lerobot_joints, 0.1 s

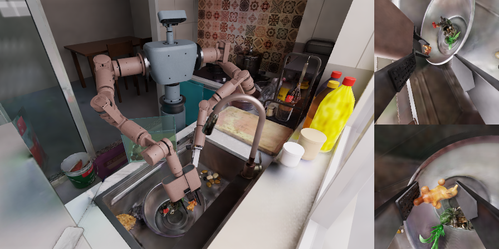R joints -20 82 22 -33 67 61 23, 671 -212 -75, 33 19 -92, 3 -98 -19, 59. L joints 4 101 35 -81 -23 41 -25, 527 -124 8, 60 -52 -61, -61 20 -76, 61. Camera 1101 -463 706, -73 38 -56, 46 89 0
{"right_j1.pos": -20.0, "right_j2.pos": 81.7, "right_j3.pos": 21.5, "right_j4.pos": -33.4, "right_j5.pos": 66.7, "right_j6.pos": 61.1, "right_j7.pos": 22.8, "right_grip.pos": 72, "left_j1.pos": 3.8, "left_j2.pos": 101.0, "left_j3.pos": 34.6, "left_j4.pos": -80.9, "left_j5.pos": -22.5, "left_j6.pos": 41.5, "left_j7.pos": -25.2, "left_grip.pos": 74}

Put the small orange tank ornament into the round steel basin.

{"right_j1.pos": -19.6, "right_j2.pos": 77.8, "right_j3.pos": 10.5, "right_j4.pos": -36.5, "right_j5.pos": 75.5, "right_j6.pos": 53.8, "right_j7.pos": 15.4, "right_grip.pos": 66, "left_j1.pos": 3.8, "left_j2.pos": 101.0, "left_j3.pos": 34.6, "left_j4.pos": -80.9, "left_j5.pos": -22.5, "left_j6.pos": 41.5, "left_j7.pos": -25.2, "left_grip.pos": 74}
